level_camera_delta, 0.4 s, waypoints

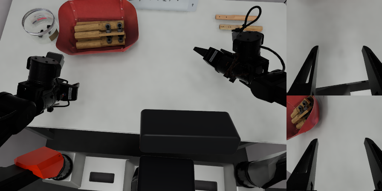R 198 642 384, -51 52 68, 71 71 -1, 60. L -225 650 281, 14 77 63, 98 0 -22, 58. Camera 800, 1 94 35, 100 -1 0

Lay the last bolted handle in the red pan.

done
